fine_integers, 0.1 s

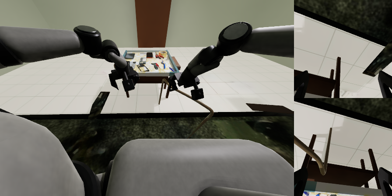R 414 -110 87, 32 11 -94, -31 95 1, 89. L 428 174 91, 16 6 -99, -40 92 -1, 89. Base. Camera 66 58 373, 69 0 -72, 0 -100 0
41421,-10981,8651,-4432,27658,877,8927,42815,17378,9128,-6003,29111,434,8919,0,0,0

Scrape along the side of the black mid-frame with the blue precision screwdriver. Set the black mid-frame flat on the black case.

41416,-10965,8679,-4440,27649,856,8926,42792,17366,9099,-6006,29118,435,8984,941,-187,5
